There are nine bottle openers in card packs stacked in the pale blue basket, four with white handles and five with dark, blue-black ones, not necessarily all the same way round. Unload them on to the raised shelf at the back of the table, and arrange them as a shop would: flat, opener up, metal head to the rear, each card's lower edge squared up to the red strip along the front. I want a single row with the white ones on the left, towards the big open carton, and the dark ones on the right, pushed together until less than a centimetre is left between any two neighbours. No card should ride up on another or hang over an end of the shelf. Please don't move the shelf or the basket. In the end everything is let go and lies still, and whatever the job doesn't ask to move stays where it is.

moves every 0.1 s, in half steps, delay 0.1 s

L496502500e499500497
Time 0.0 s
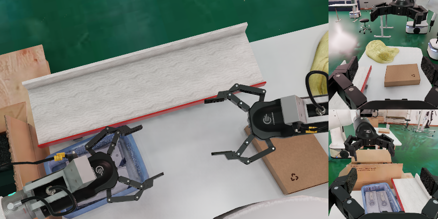C573 R524680291401511490489492599098e642683255 L505687283590513542542503409097e423684192

L485510503497496501500e500500488
L468520505493490501500e498500476
L449532505487484502500e497500461
L434544504485478503500e498498451
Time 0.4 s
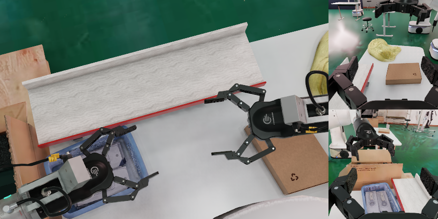C573 R524680291401511490489492599098e642683255 L501689283588514545545500411097e423684189

L418554499484476505500e496494442
L405566493478472506500e496488438
L391570489474470509500e495480435
L384572478474470513500e493470434
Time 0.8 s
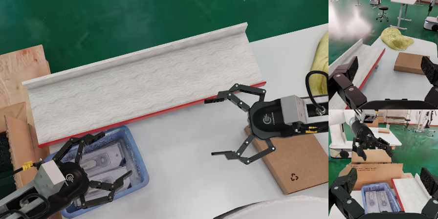C573 R524680291401511490489492599098e642683255 L484698284578523558561491421097e422683178

L374572470473470515500e493462434
L370570461472470517500e492452436
L369566456471470518500e493444443
L371558452472472521500e493438452
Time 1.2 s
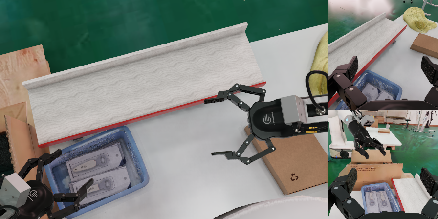C573 R524680291401511490489492599098e642683255 L459711278561541567577486438097e421675166

L376552451471476523500e490432465
L387542452470480524500e488428480
L396530460472484525500e489428491
L411522470476488526500e486430504
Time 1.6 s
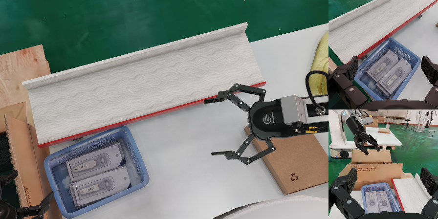C573 R524680291401511490489492599098e642683255 L434719270542562567589489455097e419662159

L426516481478492522500e488434514
L444518489478496519500e486440529
L458516501480498519500e487450539
L471512516484500516500e488460541
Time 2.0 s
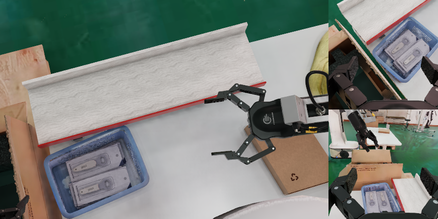C573 R524680291401511490489492599098e642683255 L420721268528576559592496462097e417650162

L487512523488504514500e490470547
L500516528490504510500e490480550
L510526526487504507500e492490551
L518528526489506503500e492496551
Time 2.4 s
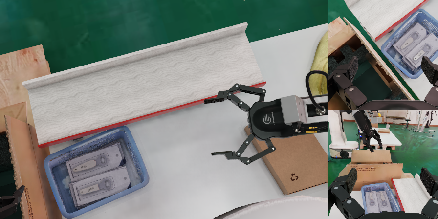C573 R524680291401511490489492599098e642683255 L417722273521582553592501461097e415645171

L523528524492506502500e494502543
L522528517493504501500e497504533
L522520517496504500500e498504529
L517514514e499504522
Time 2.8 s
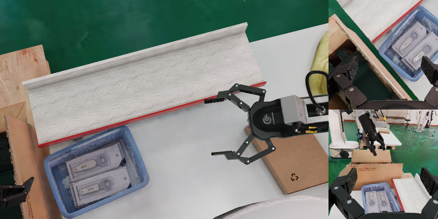C573 R524680291401511490489492599098e642683255 L422726278522584549591500458097e414645178

L508510509e499504513
L503506502e501502507
hold
hold
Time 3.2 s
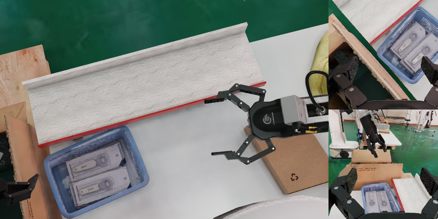C573 R524680291401511490489492599098e642683255 L423728280522585548591500458097e414645180

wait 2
R503502502e501500498
R510510510497504498500e507502492
R521520519493510496500e513502482
R536530530492516493500e521504471
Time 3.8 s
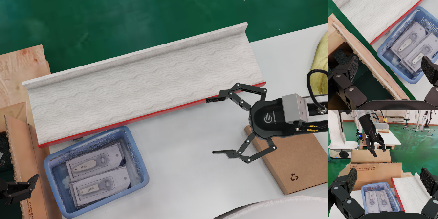C573 R526681292401511492491494599098e643683254 L423728280522585548591500458097e414645180

R549540539491518492500e524502465
R562548544488522489500e529498461
R575558547485526487500e534494452
R586564546486528485500e537488447
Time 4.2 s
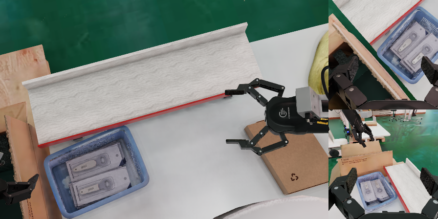C573 R536689300402517505505502600098e648683247 L423728280522585548591500458097e414645180

R598570546486530480500e537480447
R611570544485530478500e538472448
R618570539484530475500e536462452
R624568536485530473500e534456455
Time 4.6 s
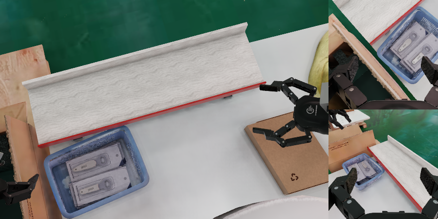C573 R557703308408532522527511596098e656679237 L423728280522585548591500458097e414645180

R627560531487528470500e532448460
R626554525487524470500e528442470
R620544524490522469500e523436479
R612538522488520468500e519436487
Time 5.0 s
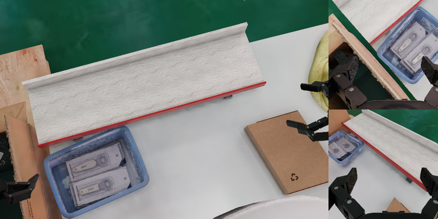C573 R582715314422552535547512588098e662668229 L423728280522585548591500458097e414645180

R599528519491516467500e513436501
R587520521493512468500e508438509
R570516523493508471500e504442518
R552512525494504474500e499448527
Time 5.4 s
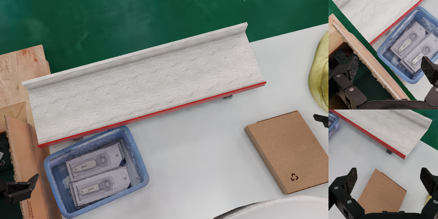C573 R601720318439569538558506581098e664656229 L423728280522585548591500458097e414645180

R536512525494502478500e494456531
R520512525495502481500e490466534
R507514525495500484500e489476535
R494514522496496486500e486484538
